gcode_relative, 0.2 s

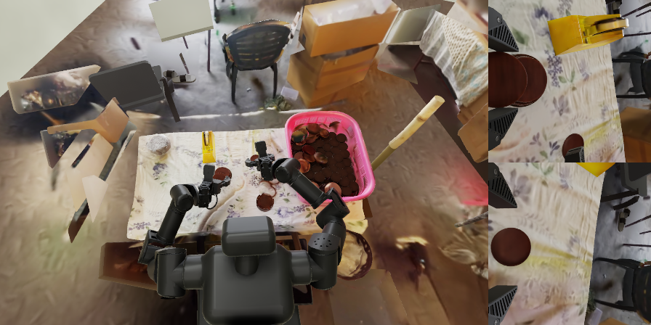R 613 -93 63, 65 15 -74, 23 -97 0, 96. L 498 112 83, 65 -17 -74, -24 -97 1, 72. Camera -116 12 1350, 48 -2 -88, -5 -100 0

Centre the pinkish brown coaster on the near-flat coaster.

T1 G91 G1 X0.0 Y0.0 Z0.0 A0.0 B0.0 C0.0 S96.6
T2 G91 G1 X23.0 Y-6.0 Z-2.8 A0.1 B0.0 C0.1 S32.1
